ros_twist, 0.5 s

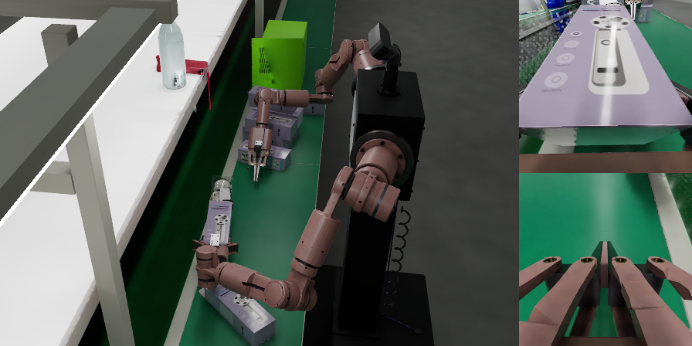R 369 -217 45, 1 70 -71, 100 -1 0, 0. L 443 159 59, 13 -92 -36, -99 -11 -7, 78. Camera 114 1551 1291, 11 -82 -56, -99 -14 0

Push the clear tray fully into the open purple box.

right_twist: {linear: {x: 0.000, y: 0.000, z: 0.000}, angular: {x: 0.00, y: 0.00, z: 0.00}}
right_gripper: {position: 0.000}
left_twist: {linear: {x: -0.147, y: -0.093, z: 0.000}, angular: {x: -0.09, y: 0.12, z: -0.21}}
left_gripper: {position: 0.074}
